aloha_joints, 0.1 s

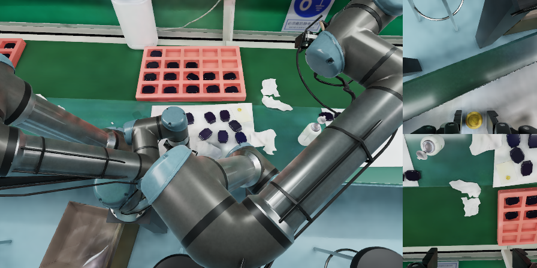R joints 44 -127 110 -95 -70 -40, 372 -323 427, 49 -1 -87, 4 100 1, 88. L joints 15 -111 157 -136 -90 -54, 185 80 17, 0 0 -100, 36 93 0, 33. Camera -185 -14 930, 47 2 -88, 4 -100 0
[0.257, -1.939, 2.740, -2.374, -1.569, -0.937, 0.37, 0.763, -2.220, 1.923, -1.652, -1.215, -0.701, 1.00]

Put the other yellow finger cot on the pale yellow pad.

[0.258, -1.942, 2.737, -2.370, -1.569, -0.936, 0.37, 0.763, -2.220, 1.923, -1.652, -1.215, -0.701, 1.00]
